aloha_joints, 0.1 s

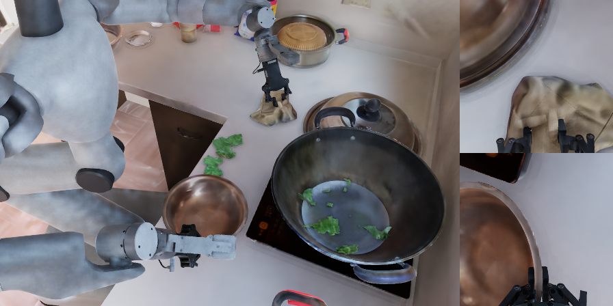R joints -67 80 49 -120 117 44 -15, 347 -275 50, 37 41 -83, 10 -91 -40, 5. L joints -46 51 44 -79 -19 41 -58, 523 258 35, 34 -46 -82, -82 -58 -1, 28. Camera 444 -628 800, -6 65 -76, 100 10 1
[-0.805, 0.896, 0.775, -1.379, -0.331, 0.707, -1.016, 0.40, -1.170, 1.405, 0.849, -2.102, 2.037, 0.762, -0.257, 0.07]

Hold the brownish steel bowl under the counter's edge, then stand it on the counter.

[-0.805, 0.896, 0.775, -1.379, -0.331, 0.707, -1.016, 0.00, -1.170, 1.405, 0.849, -2.102, 2.037, 0.762, -0.257, 0.00]
